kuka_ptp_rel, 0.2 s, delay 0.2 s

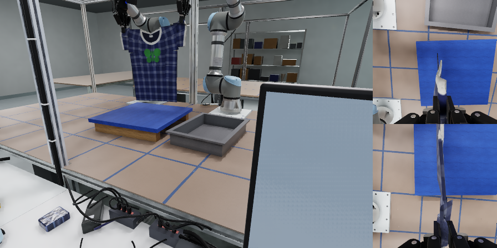R joints 94 -96 66 -59 -86 -92, 392 -201 540, -1 6 -100, 100 9 0, 12. L joints -93 -82 -62 -124 80 -97, 363 177 577, 1 -18 -98, 100 7 -1, 12. Camera 1451 774 411, -84 -44 -31, -46 89 0

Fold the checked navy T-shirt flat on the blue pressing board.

R: PTP_REL {A1 0.33, A2 -0.09, A3 -0.11, A4 0.02, A5 -0.53, A6 0.68}
R: GRIP(0.3)
L: PTP_REL {A1 0.05, A2 0.22, A3 -0.30, A4 0.07, A5 0.00, A6 0.06}
L: GRIP(0.0)
